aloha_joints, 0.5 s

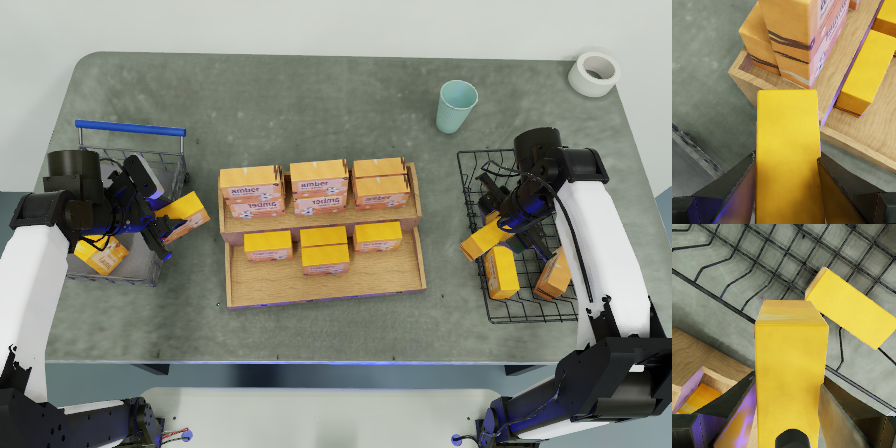R joints 0 93 87 -75 -3 56, 322 -295 165, 10 5 -99, -82 -56 -11, 33. L joints 6 80 68 -51 30 56, 339 254 182, 42 -45 -79, -81 -58 -11, 33. Camera -10 1 883, 43 -2 -90, 0 -100 3
[0.104, 1.398, 1.190, -0.883, 0.517, 0.984, 0.38, 0.002, 1.620, 1.510, -1.315, -0.055, 0.975, 0.37]

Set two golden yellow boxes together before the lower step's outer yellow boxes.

[-0.120, 1.255, 1.018, -0.820, 0.471, 1.000, 0.23, 0.281, 1.550, 1.387, -1.205, 0.009, 1.459, 0.22]
